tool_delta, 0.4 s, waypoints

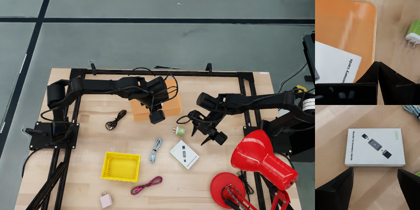R 185 946 288, -46 75 -47, -71 0 70, 49. L 15 916 423, 45 89 8, 26 -4 -97, 0. Camera 1031, 1 90 43, 100 -1 0

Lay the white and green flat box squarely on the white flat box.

R500500500500500500501 L504657535530512471500
